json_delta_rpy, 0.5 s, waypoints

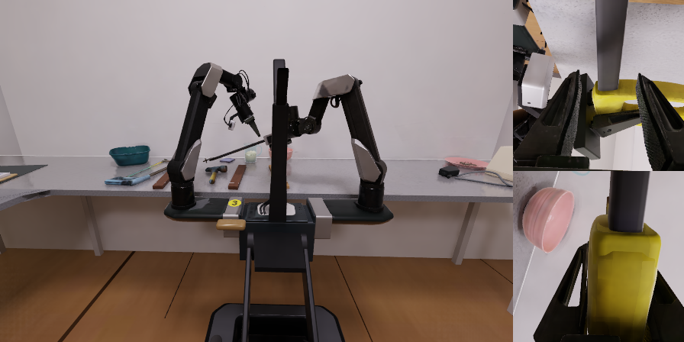R 337 -16 200, 88 39 -27, 13 35 93, 25. L 290 73 220, -5 -52 -85, 99 7 -10, 40. Camera -787 40 389, 95 3 -31, 4 -100 0

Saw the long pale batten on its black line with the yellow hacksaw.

{"right": {"position": {"x": -60.5, "y": -35.2, "z": -6.7}, "rotation": {"roll": 1.5, "pitch": 18.9, "yaw": -5.0}, "grip": 0.00}, "left": {"position": {"x": 5.4, "y": -8.6, "z": 0.2}, "rotation": {"roll": 3.3, "pitch": -6.4, "yaw": -15.0}, "grip": 0.80}}
